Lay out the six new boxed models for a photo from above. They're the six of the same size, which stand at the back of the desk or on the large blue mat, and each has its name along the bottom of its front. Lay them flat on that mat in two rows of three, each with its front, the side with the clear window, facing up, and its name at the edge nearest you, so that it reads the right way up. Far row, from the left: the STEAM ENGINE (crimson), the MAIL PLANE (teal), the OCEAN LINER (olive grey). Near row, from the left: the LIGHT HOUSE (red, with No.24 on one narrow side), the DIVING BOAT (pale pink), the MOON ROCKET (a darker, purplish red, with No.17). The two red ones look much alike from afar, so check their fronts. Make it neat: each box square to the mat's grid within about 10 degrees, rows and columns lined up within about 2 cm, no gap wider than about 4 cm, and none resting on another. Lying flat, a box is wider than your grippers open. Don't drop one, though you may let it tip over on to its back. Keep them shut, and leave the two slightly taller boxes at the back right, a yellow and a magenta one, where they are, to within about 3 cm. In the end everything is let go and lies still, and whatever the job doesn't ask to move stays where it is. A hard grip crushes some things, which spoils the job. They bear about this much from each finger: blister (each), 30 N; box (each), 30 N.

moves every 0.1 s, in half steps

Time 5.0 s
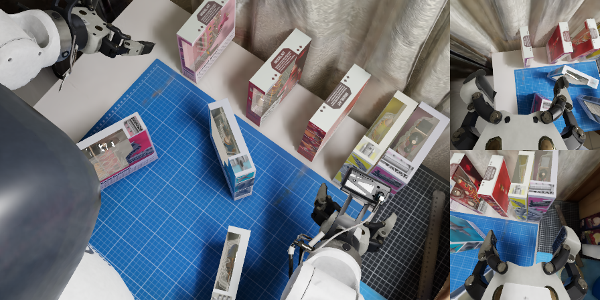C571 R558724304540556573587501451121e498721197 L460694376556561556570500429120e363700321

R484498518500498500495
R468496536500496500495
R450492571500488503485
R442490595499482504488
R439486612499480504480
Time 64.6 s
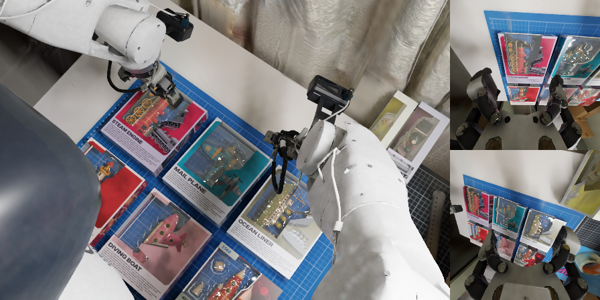C571 R532727328490592539590525464120e533612249 L465741366506600507580500440105e398631353

done
